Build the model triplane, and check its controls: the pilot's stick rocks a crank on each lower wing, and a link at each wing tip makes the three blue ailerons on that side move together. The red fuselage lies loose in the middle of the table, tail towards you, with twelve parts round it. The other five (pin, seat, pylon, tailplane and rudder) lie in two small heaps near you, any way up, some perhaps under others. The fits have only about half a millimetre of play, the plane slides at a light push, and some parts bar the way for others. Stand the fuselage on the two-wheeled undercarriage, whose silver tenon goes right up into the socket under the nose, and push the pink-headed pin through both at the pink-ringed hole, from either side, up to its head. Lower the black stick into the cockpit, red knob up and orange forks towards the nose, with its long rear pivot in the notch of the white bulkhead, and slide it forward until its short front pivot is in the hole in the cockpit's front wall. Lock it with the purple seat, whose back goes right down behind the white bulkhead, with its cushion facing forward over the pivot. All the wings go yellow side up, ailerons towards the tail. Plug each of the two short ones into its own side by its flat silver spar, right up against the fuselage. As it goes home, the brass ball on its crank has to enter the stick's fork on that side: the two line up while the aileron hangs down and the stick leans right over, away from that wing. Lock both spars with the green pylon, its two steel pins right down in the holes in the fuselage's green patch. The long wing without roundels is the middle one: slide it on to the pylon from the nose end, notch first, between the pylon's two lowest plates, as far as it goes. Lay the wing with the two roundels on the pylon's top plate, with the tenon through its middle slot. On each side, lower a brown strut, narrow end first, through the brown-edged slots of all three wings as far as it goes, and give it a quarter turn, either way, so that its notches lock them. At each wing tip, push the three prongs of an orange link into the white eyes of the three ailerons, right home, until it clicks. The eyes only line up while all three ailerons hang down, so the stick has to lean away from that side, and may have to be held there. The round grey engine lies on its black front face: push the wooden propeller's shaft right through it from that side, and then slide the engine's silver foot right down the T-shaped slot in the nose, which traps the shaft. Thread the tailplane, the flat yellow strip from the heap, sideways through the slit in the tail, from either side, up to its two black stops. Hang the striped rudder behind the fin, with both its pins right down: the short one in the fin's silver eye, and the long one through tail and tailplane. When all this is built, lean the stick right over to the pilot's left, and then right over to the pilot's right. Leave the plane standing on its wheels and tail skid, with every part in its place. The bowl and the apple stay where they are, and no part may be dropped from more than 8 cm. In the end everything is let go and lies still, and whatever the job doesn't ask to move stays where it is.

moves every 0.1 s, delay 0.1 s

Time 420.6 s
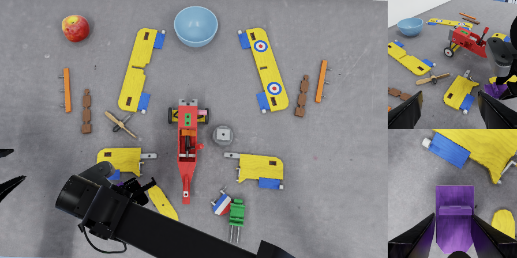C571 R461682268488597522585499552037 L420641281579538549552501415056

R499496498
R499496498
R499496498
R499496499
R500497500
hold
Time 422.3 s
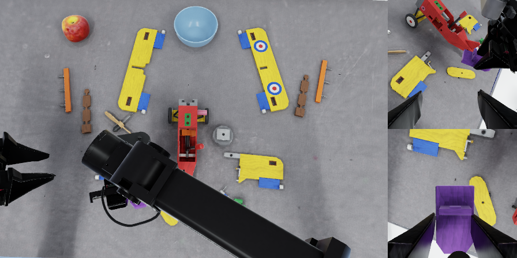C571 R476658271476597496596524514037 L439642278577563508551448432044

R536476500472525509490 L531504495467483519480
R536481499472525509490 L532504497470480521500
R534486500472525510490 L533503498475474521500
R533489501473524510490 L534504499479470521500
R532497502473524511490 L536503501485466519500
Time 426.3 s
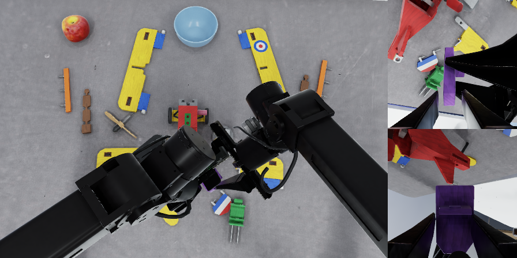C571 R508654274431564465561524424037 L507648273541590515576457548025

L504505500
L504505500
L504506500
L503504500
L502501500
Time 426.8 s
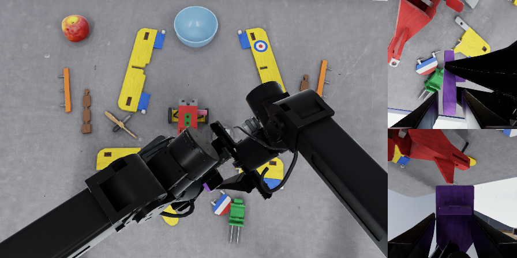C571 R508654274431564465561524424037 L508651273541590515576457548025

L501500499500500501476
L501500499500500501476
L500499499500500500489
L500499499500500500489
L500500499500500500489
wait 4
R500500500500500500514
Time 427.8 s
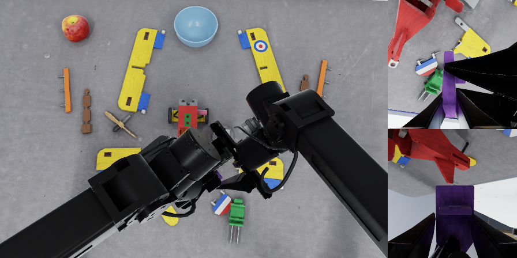C571 R508654274431564465561524424037 L508651274541590516576457548012

R500500500500500500510
R500501501500500500506
hold
R505496503
R511491506
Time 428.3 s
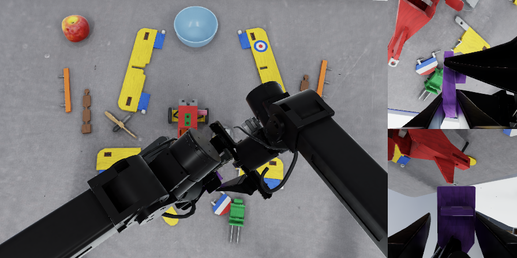C571 R508654274431564465561524424047 L508651273541590516577457548012

R515487507
R517486507
R511492503
R505499500
R501502499
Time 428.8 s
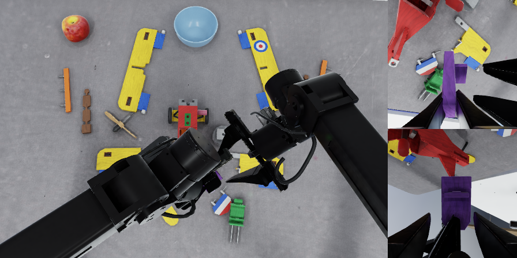C571 R514648277431563465560524424047 L508651273541590516577457548012

R500502500
R500502500
hold
hold
hold
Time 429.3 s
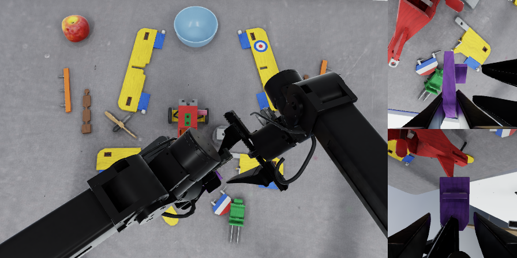C571 R514649277431563465560524424047 L508651273541590516577457548012

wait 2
R506501501510496500500 L489498502497494499490
R511502501519492500500 L478496504495488499490
R516502502528488500500 L473496506493483499490
R518502503533487500500 L474497505492482498490
R519503504535486499500 L478500506492481498490
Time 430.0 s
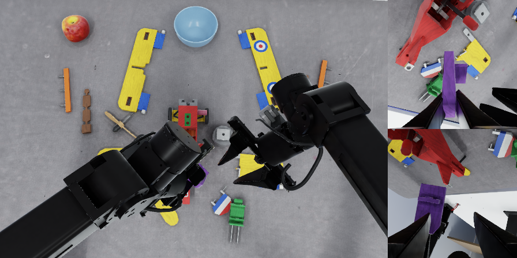C571 R519650277436573476570543442047 L499649276540590517565459564012

R519502506537485500500 L482500507492480498490
R520502507538484500500 L487501507491480498490
R520501507538484500500 L489502508491480498490
R519500508538484500500 L493503508491480498490
R518499508539484500500 L495503509492480498490
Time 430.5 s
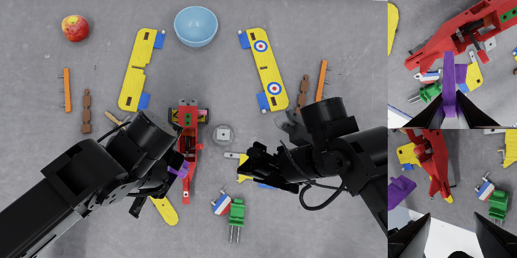C571 R529651277439579504579561491047 L493650280537591517541467585012

R518498508539484500500 L499503510492480498490
R518497508540484499500 L502504511492479498490
R518497507540484499500 L507507512492480498490
R517496507540483500500 L511509513492480498490
R516494506539482501500 L510510511495485498490
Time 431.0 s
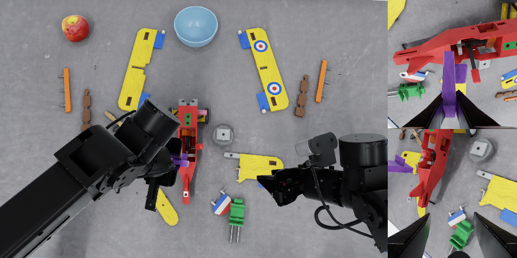C571 R539653277436570533576550542047 L495654285535592516512479597012

R515493506540482500500 L507511507497490499490
R515492504540482500500 L504509504499494499490
R515492504539483500500 L503507503499496500490
R510492502532485500500 L502505502
R507492501526488500500 L501503501
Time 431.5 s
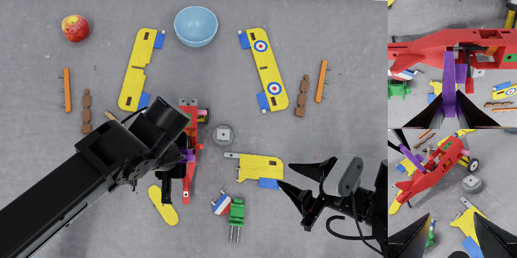C571 R547653279427548548562517577047 L497658288535592516502482598012

R504493501519491500500
R502494501514494500500
R501494500510496501500
R501495500507497501500
R500495500505497501500
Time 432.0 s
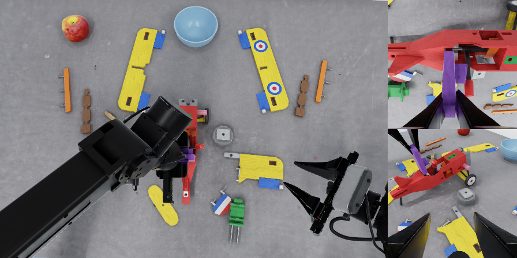C571 R549652279423540550555502583047 L498658288535592516501482598012

R499495500504498501500
R498495499503499501500
R498495500
R499496500
R499497500
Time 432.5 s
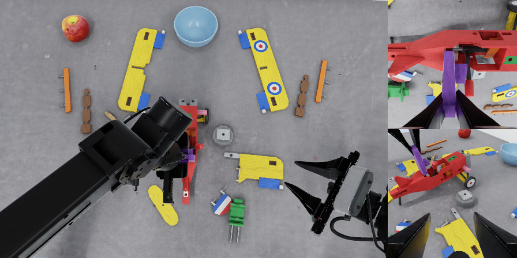C571 R549652279423539550555500584047 L498658288534592516501482598012

R499498499
hold
hold
hold
hold
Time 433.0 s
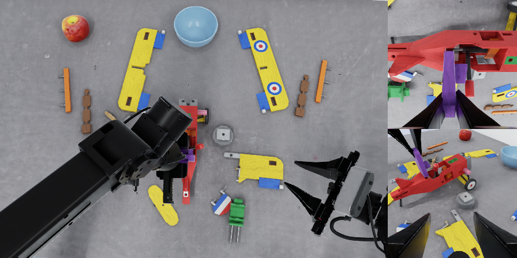C571 R549651279422538550554500584047 L498659288534592516501482598012

L500501501
L500502501
L500502501
L501503501
L500503501
L500504501
L500504501
L500504501
L499504501
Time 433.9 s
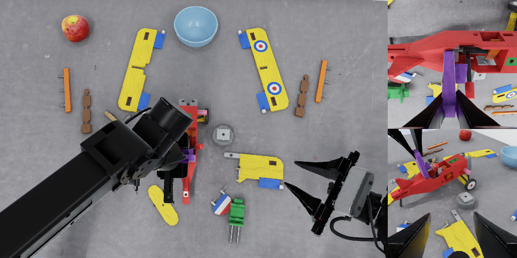C571 R549651279422538550554500584047 L498660288534592516501482598012

L499503501
L499503501
L499503501
L499502501
L499502501
L499502501
hold
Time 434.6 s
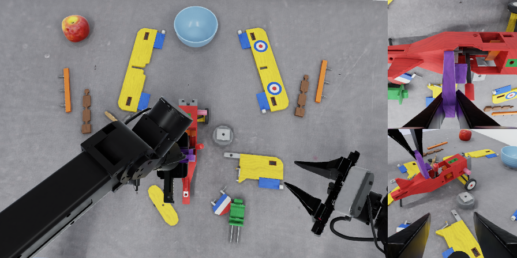C571 R549651279422538550554500584047 L498660288534592517501482598012

hold
hold
hold
L500504501
L500508501500500499490
L500508502
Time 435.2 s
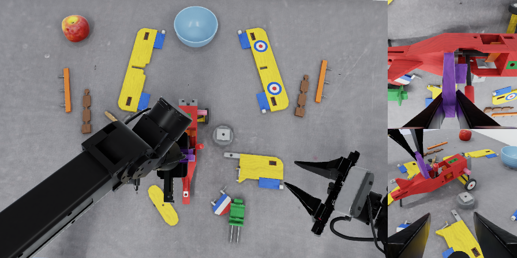C571 R549651279422538550554500584047 L498662288535592517501482598012

L500507503
L501504503500501499490
L501501503
L501499503
L501499504
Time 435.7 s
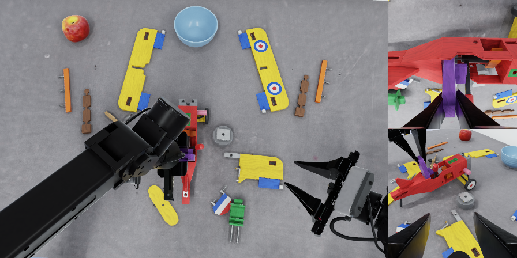C571 R549651279422538550554500584047 L497664290536592516501483598012

L500498503
L500498501
L501498499
L501499497
L500499496
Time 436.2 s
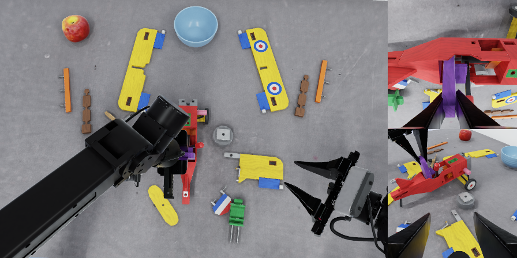C571 R549651279422538550554500584047 L497664290536592516501482598012

L501500495
L501500496
L501500498
hold
hold
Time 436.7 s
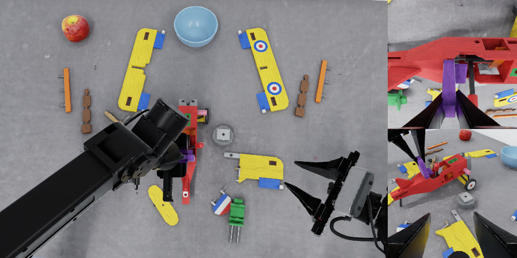C571 R549651279422538550554500584047 L497664289536592516501482598012

L500503500
L500506500
L500508501
L500509501
L500506501
L500505501
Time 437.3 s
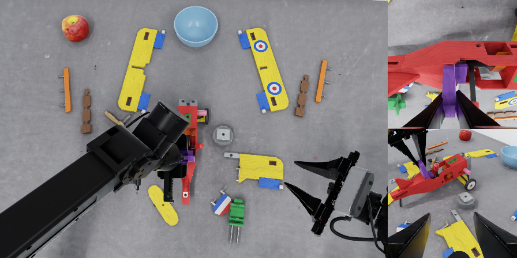C571 R549651279422538550554500584047 L497667289536592516501482598012

L500506501
L500506501
L499506501
L499506501
L499504500
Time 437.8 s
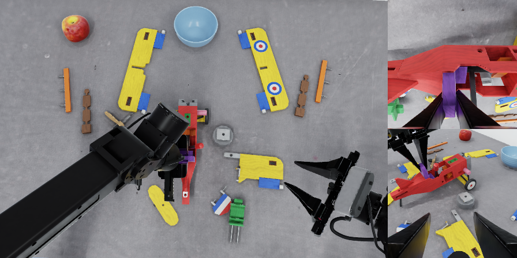C571 R549651279422538550554500584047 L497669290536592517501482598012

L500502500
L500501500
L501499500
hold
hold
hold
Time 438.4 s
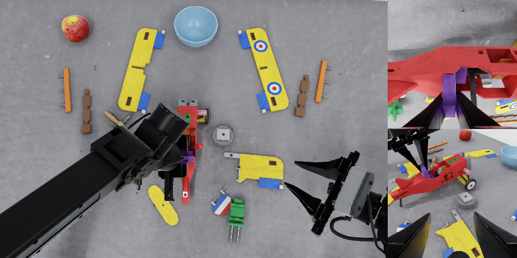C571 R549651279422538550554500584047 L497670290536592516501482598012

hold
R490506496499502500500
R480512491499504499500
R475515491499507498500
R474516493499508498500
R478513495499508499500
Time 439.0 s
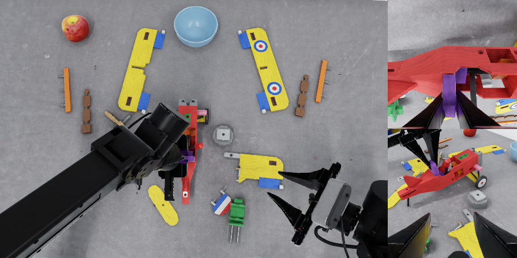C571 R538657273424540552556500583047 L497670290536592516501482598012

R479513495499509499500
R476514494499509499500
R474515493499510499500
R474514494499511499500
R475513495500511500500
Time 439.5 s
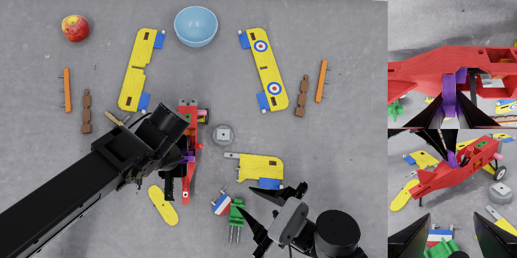C571 R525666267430545556563501578047 L497670290536592516501482598012

R475513495500511500500
R485505500501509501500
R484504500502509502500
R478509495501508501500
R473513492500509500500
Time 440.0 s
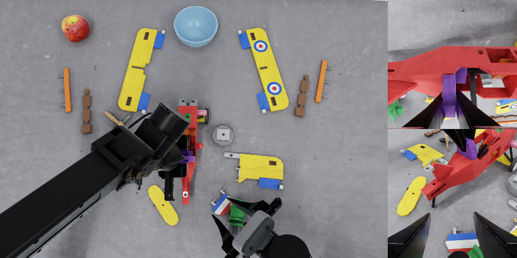C571 R513674262437548561569500572047 L497670290536592516501482598012

R484504499502508502500
R483502499502508503500
R476508495501508501500
R473511492500508501500
R483505497501508502500
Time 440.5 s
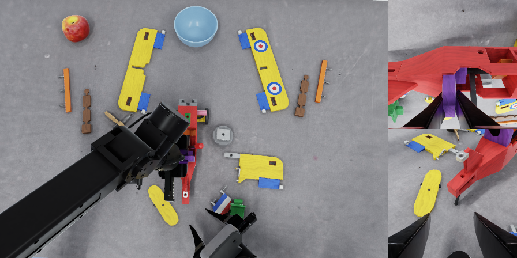C571 R502680257443550565575500566047 L497670290536592516501482598012

R488504498501507502500
R488505498501506501500
R488505497500505500500
R490504499501505500500
R494505500501505499500
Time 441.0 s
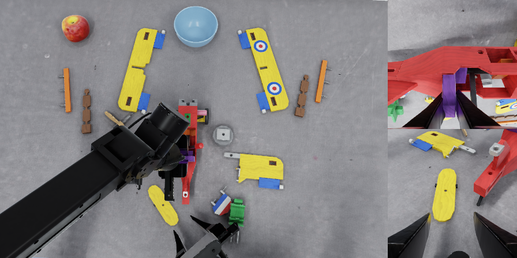C571 R495683255446550568578501562047 L497670290536592516501482598012

R496504500501504499500
R497503500501504500500
R497503500501504500500
R497503500501504499500
R497503500501503499500
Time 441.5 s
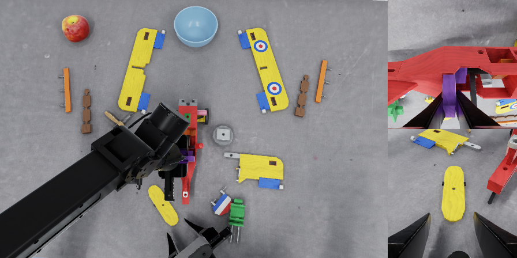C571 R491685254448550569580501560047 L497670290536592516501482598012

R500502501501503499500
R502501502
R502500503
R503500503
R503500503
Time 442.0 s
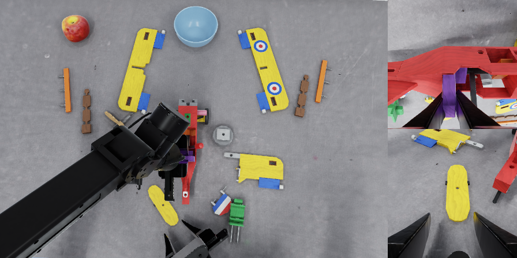C571 R491686253449551569581501559047 L497670290536592516501482598012

R503500503
R502500502
hold
hold
hold
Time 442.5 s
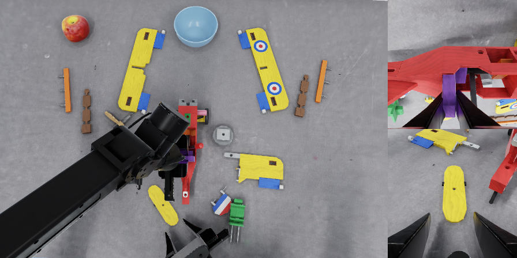C571 R491686254450550571582500558047 L497670290536592516501482598012

hold
R496504506
R492508511
R490509514
R489507513
R489506510
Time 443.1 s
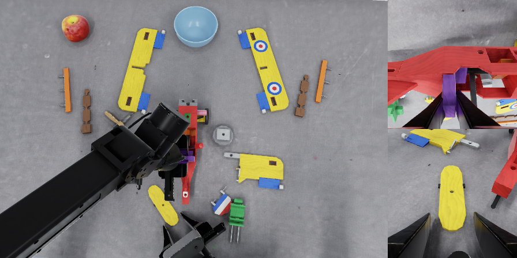C571 R489689259451551571583500556047 L497670290536592516501482598012

R491505508
R494503505
R497501502
R498500500500499500473
R499500500500499500473
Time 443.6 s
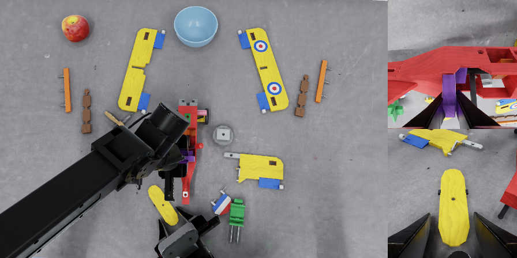C571 R487691261451550571582500557035 L497670290536592516501482598012

R499500500500499500485
R499500499500499500490
R500500499500499500490
R500500500500499500490
R500491500
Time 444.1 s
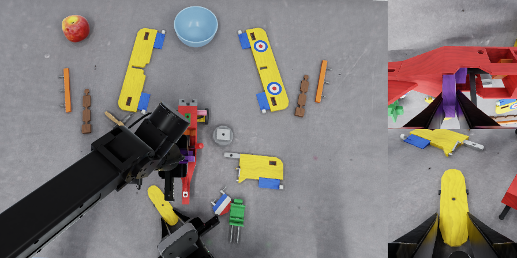C571 R487691261450550571582500558031 L497670290536592516501482598012

R500483500
R500473500
R501468499
R501480499
R502495499
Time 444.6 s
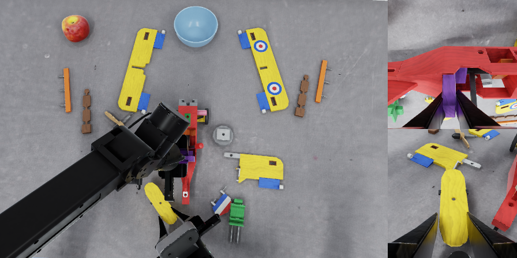C571 R486679261449549571581501558031 L497670290536592516501482598012

R502502499
hold
hold
hold
hold
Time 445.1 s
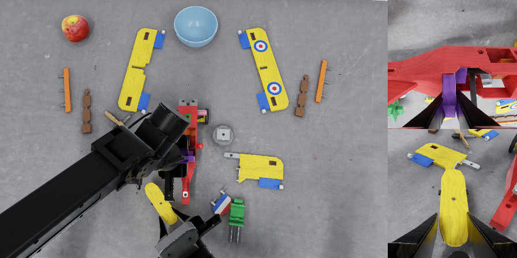C571 R487680261450551570581500558031 L497670290536592516501482598012

hold
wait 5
R508498492501497500490
R515497484501493499490
R521494480502489498490
R523493478502486498490
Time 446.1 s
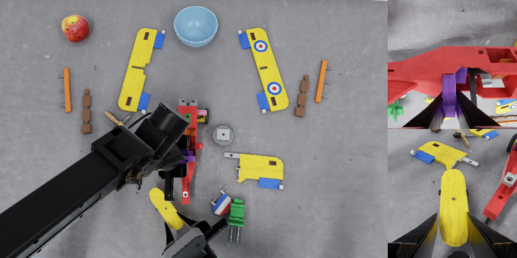C571 R492678256446550568578498563031 L497670290536592516501482598012

R526494481503483498490
R528496483504482497490
R529497489504480497490
R528498494504479497490
R527501499505478497490
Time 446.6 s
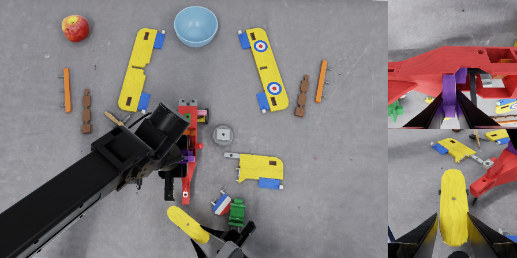C571 R507674251431547554559494581031 L497670290536592516501482598012

R525503501505476496490
R523504504505476496490
R521504506505475497490
R518506510504476498490
R513504514505477499490
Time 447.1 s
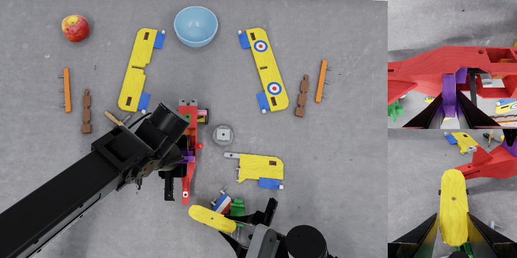C571 R519677257420549534532488594031 L497670290536592516501482598012

R509502518505480500490
R507502517505483501490
R504502510504487501490
R501502507502490501490
R500502508501492502490
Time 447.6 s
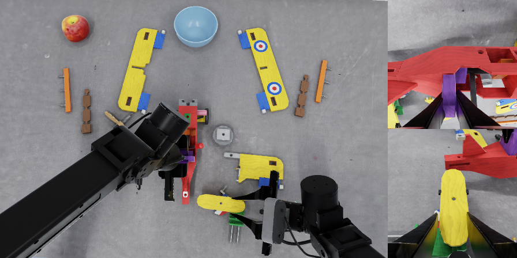C571 R523679266415550519512483598031 L497670290536592516501482598012

R500501508501493502490
R499500505501494502490
R496500502500495502490
R494500500499496502490
R492499499500496502490
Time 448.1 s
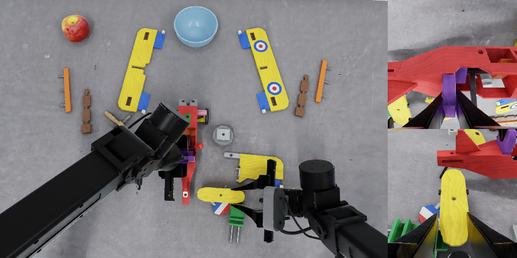C571 R523680271415550515507482598031 L497670290536592516501482598012

R491499500500496502490
R492499501500497502490
R495499500
R497499498
R498499498
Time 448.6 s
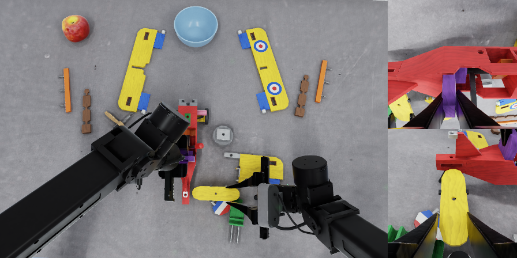C571 R520680272414549513504480598031 L497670290536592516501482598012

R499499498
R499499498
R499499498
R499499497
R499499498
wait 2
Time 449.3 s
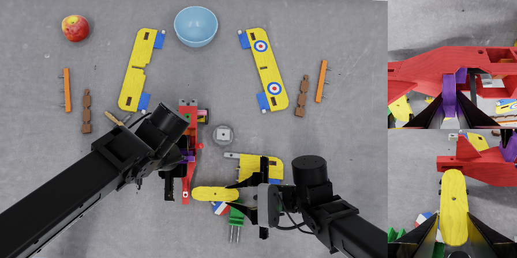C571 R520680271413548512503481598031 L497670290536592516501482598012

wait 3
R499500500
R498500500
R497499500
R497499501
R497500501
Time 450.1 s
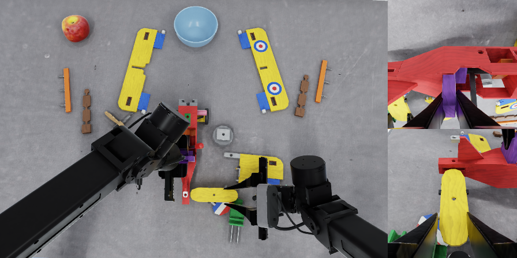C571 R519680271413548511503482598031 L497670290536592516501482598012

R498500502
R498500502
R498500502
R497500502
R497499501
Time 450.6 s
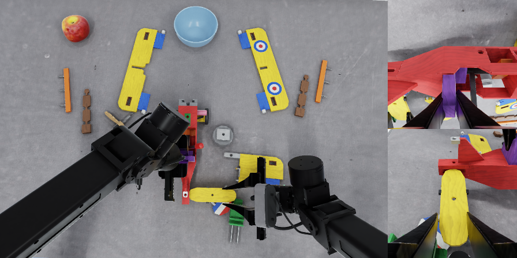C571 R518680271413548511503482598031 L497670290536592516501482598012

R498499502
R499499502
hold
hold
hold
hold
